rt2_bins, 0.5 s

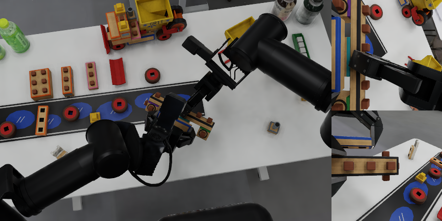R 436 -50 168, -38 70 -61, 51 -39 -76, 31. L 405 -16 167, 52 -38 -76, -60 -80 0, 95. Camera 140 51 1113, 30 -5 -95, -16 -99 0

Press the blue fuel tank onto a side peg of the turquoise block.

0 128 128 128 128 128 128 255 126 126 126 126 129 127 126
